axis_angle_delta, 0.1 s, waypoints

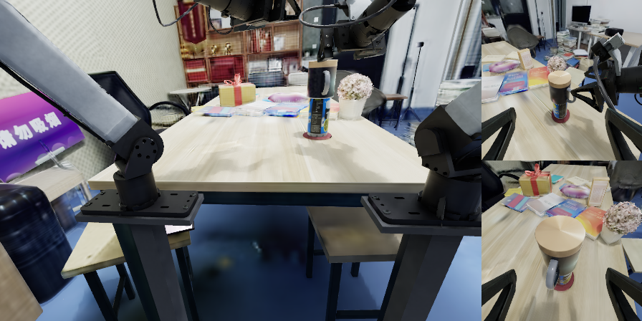R 331 -158 236, 87 24 -44, 26 -96 0, 98. L 259 -1 319, 71 -68 -20, -69 -72 0, 98. Camera -314 14 231, 91 13 -40, 12 -99 -6

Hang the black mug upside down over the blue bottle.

done
